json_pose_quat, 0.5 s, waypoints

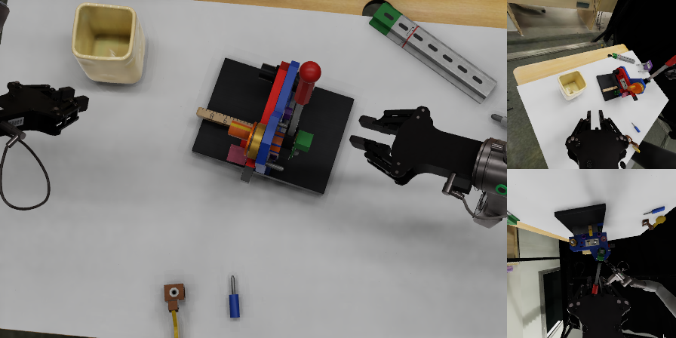R 389 -112 199, 27 88 -40, -94 33 11, 19. L 402 240 170, 45 -55 -70, -46 -82 35, 18. Camera 149 -7 1087, 20 2 -98, 10 -99 0
{"right": {"position": [0.389, -0.112, 0.199], "rotation": [0.422, -0.458, 0.699, 0.351], "gripper": 0.019}, "left": {"position": [0.402, 0.240, 0.170], "rotation": [0.247, 0.906, -0.173, 0.296], "gripper": 0.018}}

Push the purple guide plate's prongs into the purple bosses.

{"right": {"position": [0.382, -0.158, 0.180], "rotation": [0.366, -0.518, 0.748, 0.196], "gripper": 0.026}, "left": {"position": [0.403, 0.241, 0.172], "rotation": [0.246, 0.906, -0.173, 0.296], "gripper": 0.019}}
